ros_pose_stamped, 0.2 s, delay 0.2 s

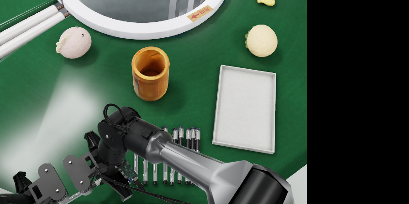R 213 91 69, -17 25 -96, -84 -55 0, 14. L 149 189 70, 21 -31 -93, 83 56 0, 5. Camera 7 -9 850, 45 -1 -89, 0 -100 2
right_pose: {position: {x: 0.2128, y: 0.0914, z: 0.0691}, orientation: {x: -0.870, y: 0.470, z: 0.133, w: 0.069}}
right_gripper: {position: 0.0144}
left_pose: {position: {x: 0.1493, y: 0.1893, z: 0.0699}, orientation: {x: 0.459, y: 0.868, z: -0.088, w: 0.169}}
left_gripper: {position: 0.0050}

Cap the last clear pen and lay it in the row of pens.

right_pose: {position: {x: 0.2236, y: 0.0700, z: 0.0820}, orientation: {x: -0.860, y: 0.487, z: 0.136, w: 0.068}}
right_gripper: {position: 0.0258}
left_pose: {position: {x: 0.1500, y: 0.1894, z: 0.0694}, orientation: {x: 0.452, y: 0.872, z: -0.088, w: 0.168}}
left_gripper: {position: 0.0000}
